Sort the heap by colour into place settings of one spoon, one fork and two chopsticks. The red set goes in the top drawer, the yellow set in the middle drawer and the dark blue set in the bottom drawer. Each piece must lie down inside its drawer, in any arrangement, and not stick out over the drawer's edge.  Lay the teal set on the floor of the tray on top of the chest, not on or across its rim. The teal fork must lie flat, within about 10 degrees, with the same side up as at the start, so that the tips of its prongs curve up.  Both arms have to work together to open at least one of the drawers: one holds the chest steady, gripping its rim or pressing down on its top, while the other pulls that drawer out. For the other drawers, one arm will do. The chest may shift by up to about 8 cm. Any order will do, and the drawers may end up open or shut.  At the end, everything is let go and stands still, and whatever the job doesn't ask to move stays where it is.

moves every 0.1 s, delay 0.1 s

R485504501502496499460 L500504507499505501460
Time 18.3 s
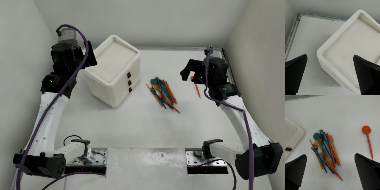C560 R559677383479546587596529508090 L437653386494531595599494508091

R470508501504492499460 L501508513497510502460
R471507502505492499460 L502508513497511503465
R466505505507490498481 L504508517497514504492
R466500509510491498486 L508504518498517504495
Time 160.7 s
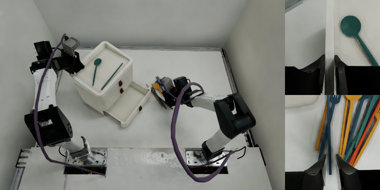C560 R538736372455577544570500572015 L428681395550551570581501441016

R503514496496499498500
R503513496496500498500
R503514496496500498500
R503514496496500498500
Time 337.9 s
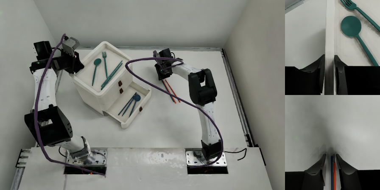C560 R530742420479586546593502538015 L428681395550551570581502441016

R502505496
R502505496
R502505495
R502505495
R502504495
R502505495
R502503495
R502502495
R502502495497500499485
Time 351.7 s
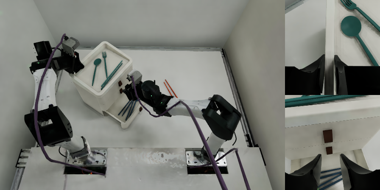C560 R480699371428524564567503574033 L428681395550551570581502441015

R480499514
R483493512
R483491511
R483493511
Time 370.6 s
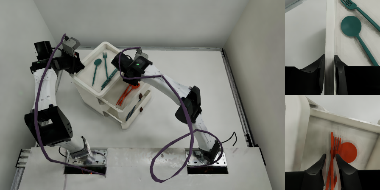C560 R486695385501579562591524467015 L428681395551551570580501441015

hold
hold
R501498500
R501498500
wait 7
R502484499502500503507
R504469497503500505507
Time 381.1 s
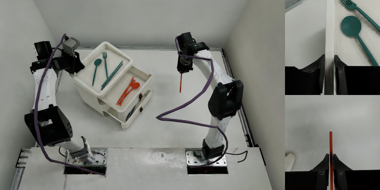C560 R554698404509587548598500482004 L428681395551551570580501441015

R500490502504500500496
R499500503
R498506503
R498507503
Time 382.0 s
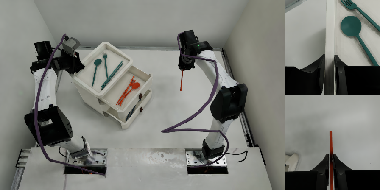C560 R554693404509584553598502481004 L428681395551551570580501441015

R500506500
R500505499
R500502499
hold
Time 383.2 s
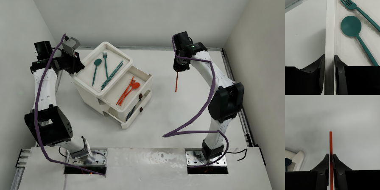C560 R547694402506585553598504482004 L428681395551551570580501441015

R469472488508508508496
R463467486509508509496
R462462486511508510496
R464459486511509511496
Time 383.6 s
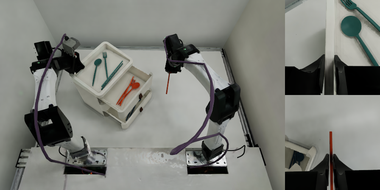C560 R535693399503583555598510480004 L428681395551551570580501441015

R467459486511510511496
R467458486511510511496
R468459486511510511496
R468461486510510511496
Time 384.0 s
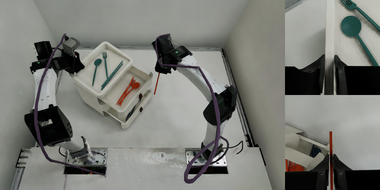C560 R521686395498579561595520478004 L428681395551551570580501441015

R468463487510510510496
R468466488509510510496
R468471489508510509496
R467479489507510508496
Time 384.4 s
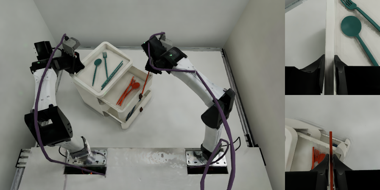C560 R508675390493572569592532476004 L428681395551551570580501441015

R468484490506510507496
R469497492504509503496
R471508494502508501496
R481524498499507496496
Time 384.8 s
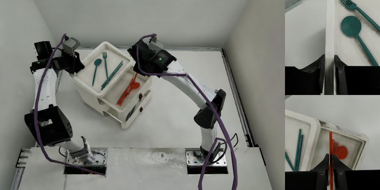C560 R495672386490567573588540475004 L428681395551551570580501441015

R490536501496505493496
R500527503497505493496
R502522504497504494496
R502518503498503495496
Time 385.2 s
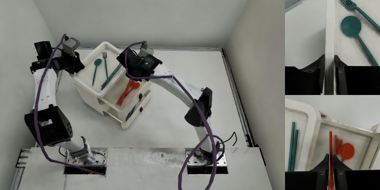C560 R488683385495571570589534471004 L428681395551551570580501441015

R501516502499502495496
R501515502499502495496
R500514501499502495496
R501512502499502496496
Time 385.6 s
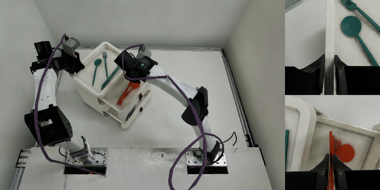C560 R487689386498573568591530470004 L428681395551551570580501441015

R502509502499502496496
R503505502500502497496
R503503501500502497496
R503503501500502497496
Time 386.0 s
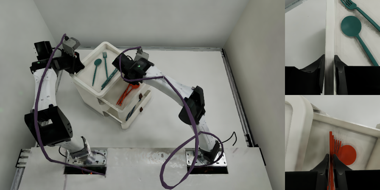C560 R486694386500574567592527470004 L428681395551551570580501441015

R502505501500502497496
R503503501500502497496
R504500501500502497514
R505497501501502498512
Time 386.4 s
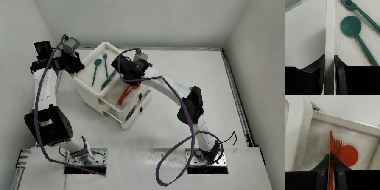C560 R485696386501575566592525470004 L428681395551551570580501441015

R506495501501502498511
R507496500
R507496500
R506496500
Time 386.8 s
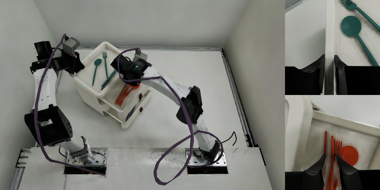C560 R485696386502575566592524470015 L428681395551551570580501441015

R504496500
R502496501
R501497500
hold
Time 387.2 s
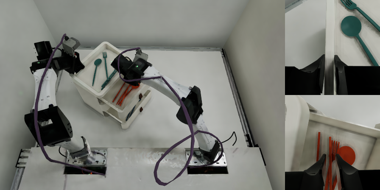C560 R487695386504575567592523468015 L428681395551551570580501441015

hold
hold
R501486499502500503500 L500500500500500500525
R504472497504500506500 L500500500500500500525
R509455493506500508500 L500489500500500500523
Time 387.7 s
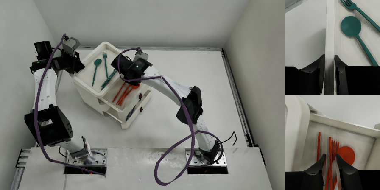C560 R487695386504574567592523468015 L428680396551549570580502441027

R514439488508500510500 L499487497496499501500
R523440479507501507500 L498489493493499501500
R531452471504503502500 L498494488490499500500
R534472468501504496500 L498506485487499499500
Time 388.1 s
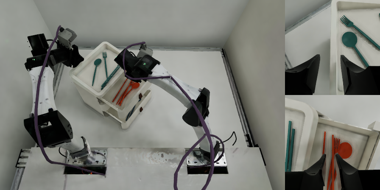C560 R490680383498570572589533470015 L428666398550542575580510441039

R537488466498505491500 L499509477485499498500
R539496465497505489500 L498507472484499498500
R541496464496505488500 L497505468485499499500
R544491463498506489524 L497505469486499500500
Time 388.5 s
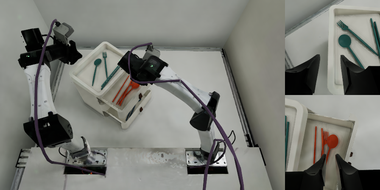C560 R497675374505570571590528467015 L429657394551542575580508441039

R546487463499506491524 L498509471487500500500
R547487464499506491517 L498513474487500500500
R546488465499506491500 L497519481487500500500
R542490469500506492500 L497524487487500501500
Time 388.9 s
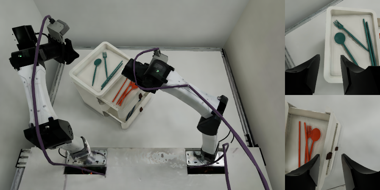C560 R507671364512570570591521463039 L429650388551542575581507442039

R538495472500506491500 L497528491488501501500
R534497476500505492500 L496529493489500501500
R529499483501503495500 L496528494489500501500
R522499490501502497500 L496528495489500501500
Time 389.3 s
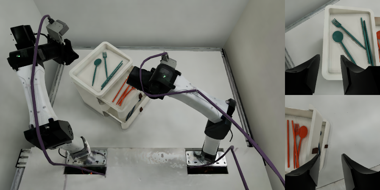C560 R515669356518569570590517460039 L430650386551543574581506441039

R516499495500501497500 L496527495490500501500
R511501498500501497500 L495524497491499500500
R509502498500501497500 L495521499492499500500
R509502498500501497500 L495516501494498500500
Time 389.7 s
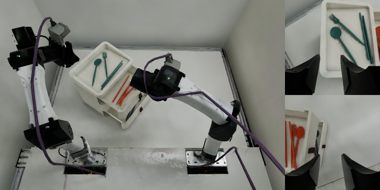C560 R518668355518568571590518460039 L430653384552547571580503440039

R509503498500501497500 L497508501497499501500
R508502498499500497500 L499502500
R507501498 L500498500
R505499499 L501497500
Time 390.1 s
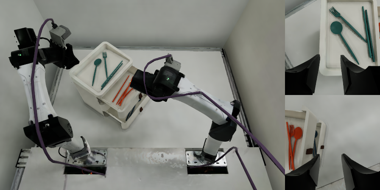C560 R518669354520568571590516459039 L428657385551551569580501441039

R504499499 L501497501
R503500499 L501497500
R502501499 L501497500
R502501500 L501497500
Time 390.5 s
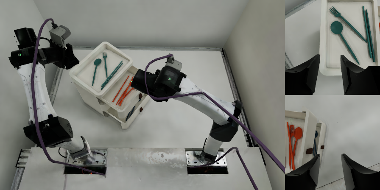C560 R519668354519568571590517459039 L428657385551551569581501441039

R502501500 L501497500
R502501499 L501497500
R502501499 L500497500
R502501499 L500497500
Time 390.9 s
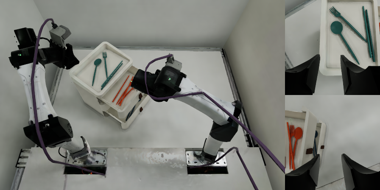C560 R519668354519568571590517459039 L428657385551551569581501441039

R503501499 L500497500
R502501499 L501497501
R502501499 L501497500
R502501499 L501497501
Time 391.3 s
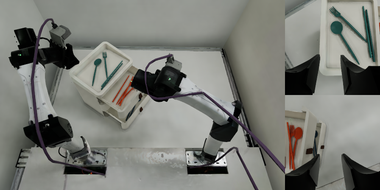C560 R519668354519568571590517459039 L428657385551551569581501441039

R502501499 L500497500
R502501499 L500497501
R502501499 L500498500
R502501499 L501498500
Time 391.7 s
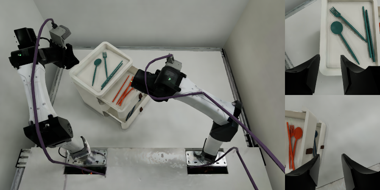C560 R519668354519568571590517459039 L428657385551551570581501441039

R502501499
R502501499
R502501499
R502501499
R502501499
done
